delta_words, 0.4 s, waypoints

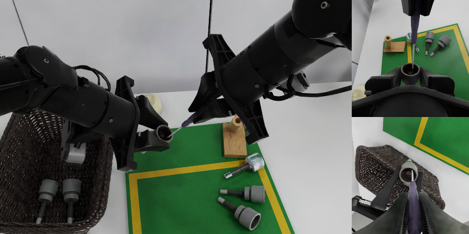R 36 345 355, -53 82 22, 36 45 -81, 10. L -27 420 378, 64 72 27, 8 29 -95, 30. Camera 583, 0 71 71, 100 0 0

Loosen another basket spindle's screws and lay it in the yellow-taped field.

R left 3 down 4 away 1 tipaway 0 close 10 L up 1 cw 1 close 30
